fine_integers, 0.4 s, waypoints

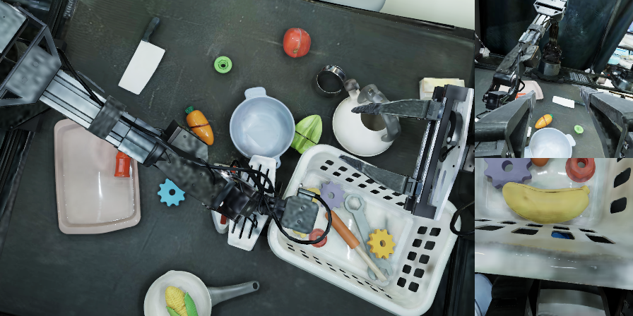R 133 78 24, 1 47 -88, 100 -6 -2, 40. L 40 129 301, 0 -100 1, -96 0 27, 49. Camera 171 14 753, -16 -3 -99, -23 97 1
13269,7798,2361,-20078,-18843,-4841,3964,4032,12910,30113,13217,-10030,10127,4917

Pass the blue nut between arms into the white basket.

12800,7818,2279,-20088,-18744,-4923,3844,4027,12917,30122,13221,-10022,10118,4990
